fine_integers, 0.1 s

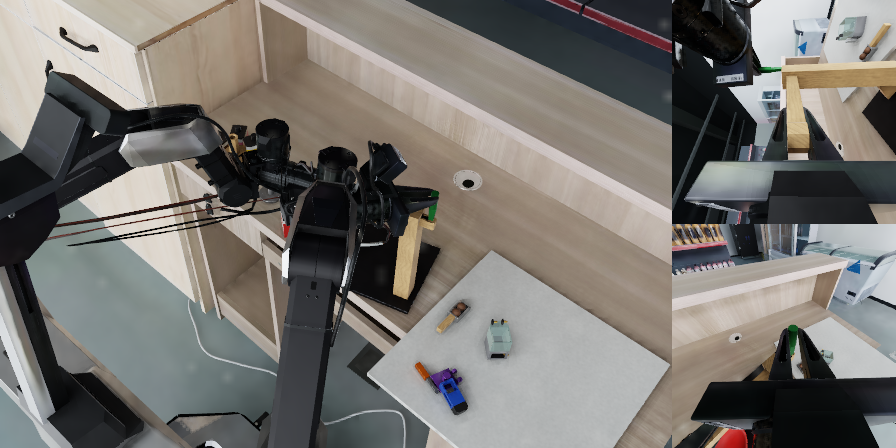R 510 -180 290, 84 -52 -15, -52 -85 1, 11. L 491 -58 221, 33 -94 0, 1 0 -100, 18. Camera -151 -547 1073, 50 43 -75, 65 -76 0
50958,-17958,29029,20629,-5726,17698,1126,49075,-5770,22137,-3312,20347,-20345,1790

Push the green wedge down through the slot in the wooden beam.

51120,-17592,29385,20546,-5885,17891,0,49060,-5976,22237,-3448,20327,-20392,0
